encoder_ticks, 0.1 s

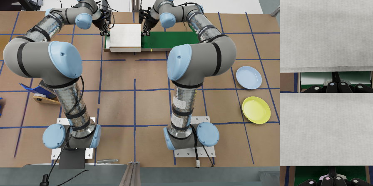R joints 96 -55 78 -113 -67 -84, 683 -68 124, 0 37 -93, 100 1 0, 0. L joints -91 -122 -83 -64 77 89, 684 174 125, 0 -26 -97, -100 0 0, 1. Camera -30 -29 987, 31 -1 -95, -1 -100 1
3137,1419,2933,758,1282,1090,0,1015,660,1106,1319,2928,3066,1

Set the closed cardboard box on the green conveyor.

3134,1417,2936,759,1284,1086,0,1020,663,1104,1319,2926,3072,0
